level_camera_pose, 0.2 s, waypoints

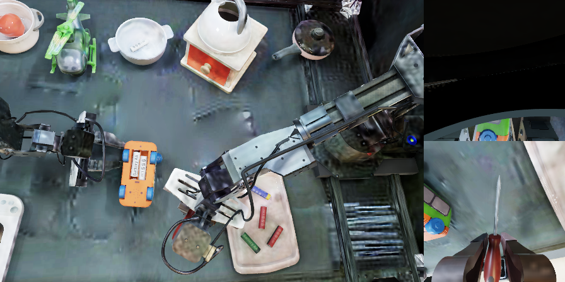R 70 636 87, -22 96 -19, 89 12 -44, 15. L -71 699 215, 91 41 3, 4 -16 99, 22. Camera 713, 16 92 35, 99 -17 0
R517659272478596481589512456015 L482675304591541503504484599022

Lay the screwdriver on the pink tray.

R514645271440572465575536444000 L482675304591541503504484599000
